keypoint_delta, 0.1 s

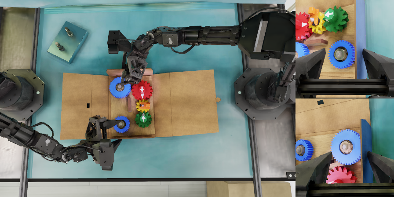R -83 737 219, -52 78 -34, -1 39 92, 61. L -104 746 15, 63 71 32, 3 39 -92, 64. Camera 823, 0 98 18, 100 0 0

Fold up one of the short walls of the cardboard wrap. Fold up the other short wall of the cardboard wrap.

R497483494495498507493493499 L500500500500502496500498504
